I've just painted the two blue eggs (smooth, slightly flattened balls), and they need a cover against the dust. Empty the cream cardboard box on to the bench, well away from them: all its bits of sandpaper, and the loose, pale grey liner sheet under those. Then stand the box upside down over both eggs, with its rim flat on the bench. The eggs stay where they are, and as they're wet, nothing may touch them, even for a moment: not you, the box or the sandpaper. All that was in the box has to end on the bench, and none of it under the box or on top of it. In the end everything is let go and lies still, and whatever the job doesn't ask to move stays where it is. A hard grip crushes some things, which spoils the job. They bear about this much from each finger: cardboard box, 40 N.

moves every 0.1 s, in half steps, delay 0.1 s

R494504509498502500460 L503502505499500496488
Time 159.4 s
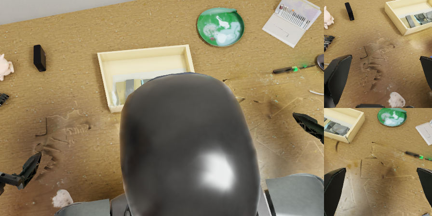C568 R567641310455557568585506552082e579639248 L436644290523558578597496474082e444643229

R489508519498502498460 L507504507499502494488
R473520540495506495467 L514506516496504485494
R462532559491510493486 L520508525493504479500
R450544575487514490495 L529514537491506470500
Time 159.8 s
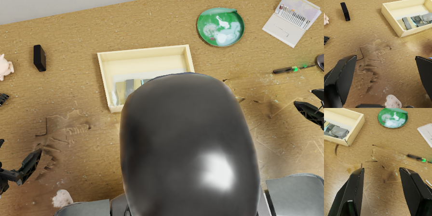C568 R564643315456558568586506551038e579639253 L438645292528557578596490473070e443643231

R441556582485518490500 L536520542488506462500e476494537
R429562578481518491500 L541522545485508457500e479496543
R416564570479516495500e490486590 L547522546485512453500
R405560564480514497500 L545522548485510455500
